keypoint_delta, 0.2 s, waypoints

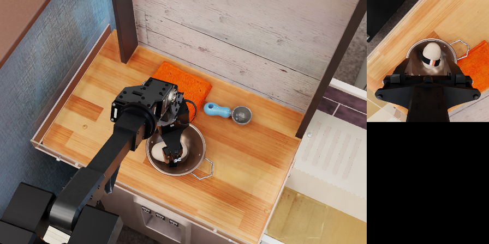R -28 778 331, 1 100 -2, -37 3 93, 51. Camera 861, 0 91 42, 100 0 0

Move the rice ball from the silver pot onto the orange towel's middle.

R507504501491502506509499503
